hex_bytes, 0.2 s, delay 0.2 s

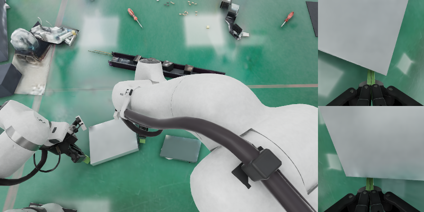R -67 825 242, -11 86 -50, 1 51 86, 0. L -280 819 161, 50 83 -25, 57 -53 -63, 0. Camera 851, 0 90 43, 100 0 0

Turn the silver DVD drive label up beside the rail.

80E7FB807800800800FEC8168098057F7805807FFD
